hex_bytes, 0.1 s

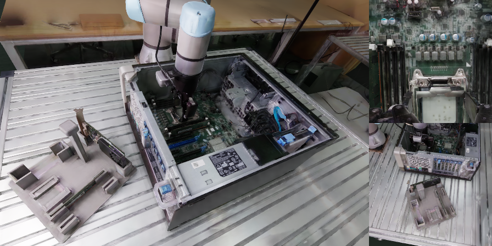R 55 455 449, 0 100 -1, -42 1 91, 68. Camera 495, 11 74 66, 99 -15 0

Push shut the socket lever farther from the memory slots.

8037FD7F280080080040F
